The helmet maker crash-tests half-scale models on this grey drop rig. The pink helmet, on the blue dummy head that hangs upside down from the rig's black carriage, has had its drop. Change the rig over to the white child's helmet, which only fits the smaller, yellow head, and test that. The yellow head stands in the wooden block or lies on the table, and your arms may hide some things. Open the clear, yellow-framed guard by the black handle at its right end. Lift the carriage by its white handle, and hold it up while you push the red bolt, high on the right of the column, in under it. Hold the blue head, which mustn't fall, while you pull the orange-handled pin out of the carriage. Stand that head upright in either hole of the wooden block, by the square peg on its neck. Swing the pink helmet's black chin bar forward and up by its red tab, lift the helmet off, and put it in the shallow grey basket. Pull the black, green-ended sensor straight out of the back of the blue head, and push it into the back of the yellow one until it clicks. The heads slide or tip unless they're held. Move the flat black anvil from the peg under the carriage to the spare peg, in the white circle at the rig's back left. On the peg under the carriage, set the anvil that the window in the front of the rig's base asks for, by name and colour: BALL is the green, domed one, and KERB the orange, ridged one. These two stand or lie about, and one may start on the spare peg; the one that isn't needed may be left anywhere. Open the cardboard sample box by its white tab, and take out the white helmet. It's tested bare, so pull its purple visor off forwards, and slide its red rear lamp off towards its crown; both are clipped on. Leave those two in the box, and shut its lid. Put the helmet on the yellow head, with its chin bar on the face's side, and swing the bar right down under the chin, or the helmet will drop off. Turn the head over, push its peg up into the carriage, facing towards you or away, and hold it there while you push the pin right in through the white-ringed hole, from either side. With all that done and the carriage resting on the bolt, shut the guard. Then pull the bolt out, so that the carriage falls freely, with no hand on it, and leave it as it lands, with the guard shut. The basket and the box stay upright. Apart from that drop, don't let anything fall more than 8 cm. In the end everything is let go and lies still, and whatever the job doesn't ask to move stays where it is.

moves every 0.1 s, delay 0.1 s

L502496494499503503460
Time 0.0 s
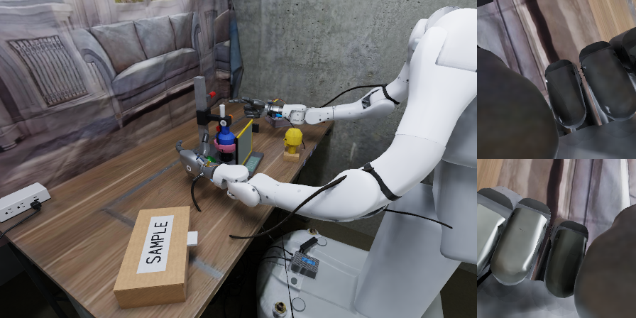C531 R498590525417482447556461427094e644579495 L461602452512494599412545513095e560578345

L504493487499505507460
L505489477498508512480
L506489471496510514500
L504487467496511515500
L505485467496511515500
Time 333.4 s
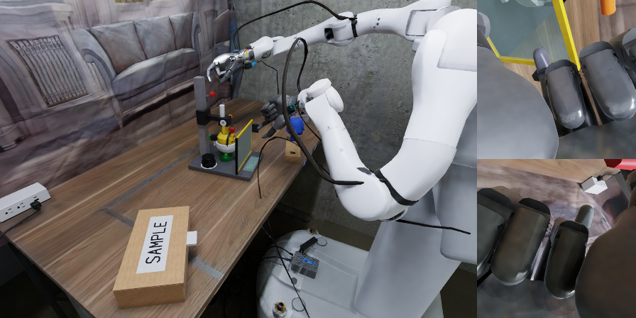C531 R476563515476570433594500467037e602515521 L521597460421560491477485596047e569582345

done
